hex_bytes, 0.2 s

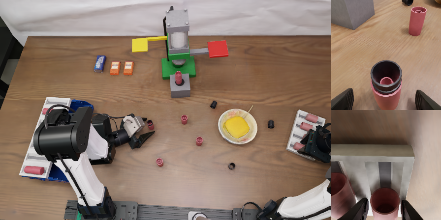R 410 827 226, -26 95 13, -46 0 -89, 36. L -131 836 321, 79 38 48, 51 3 -86, 59. Camera 856, -7 90 42, 100 8 0

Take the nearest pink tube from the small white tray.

800800800800800800A157DC80B8067F97FB7D962B
